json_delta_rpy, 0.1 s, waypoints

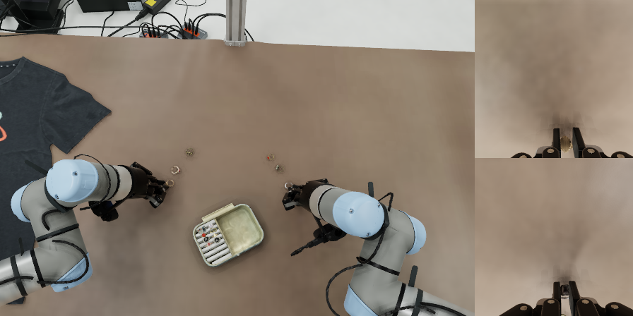R 485 -195 18, 42 23 -88, -48 88 0, 12. L 483 160 16, 26 -34 -90, 78 63 -1, 16. Camera 211 -28 844, 40 -1 -92, 3 -100 3

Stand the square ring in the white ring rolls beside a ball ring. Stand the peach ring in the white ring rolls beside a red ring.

{"right": {"position": {"x": 0.9, "y": 2.0, "z": -2.0}, "grip": 0.14}, "left": {"position": {"x": 1.9, "y": -2.7, "z": -1.2}, "rotation": {"roll": 0.1, "pitch": 0.0, "yaw": 0.3}, "grip": 0.17}}
